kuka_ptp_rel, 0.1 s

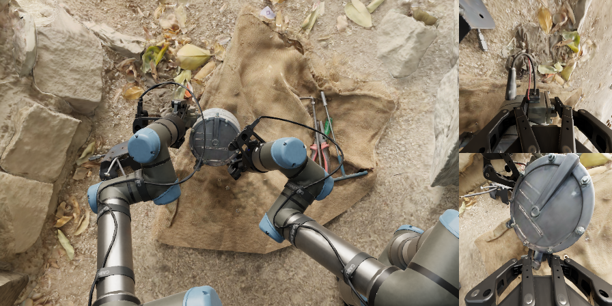R joints -51 -102 -125 -23 105 9, 467 -13 107, 14 41 -90, 55 -79 -28, 34. L joints -88 -111 -110 -29 70 -69, 634 96 128, 35 -32 -88, 84 -31 45, 62. Camera 352 33 1439, 11 -3 -99, -25 -97 0

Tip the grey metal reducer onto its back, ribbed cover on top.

R: PTP_REL {A1 -0.81, A2 -0.45, A3 0.95, A4 -1.66, A5 1.52, A6 -0.70}
R: GRIP(0.3)
L: PTP_REL {A1 -0.24, A2 -0.52, A3 1.05, A4 -1.79, A5 0.49, A6 -0.39}
L: GRIP(22.5)
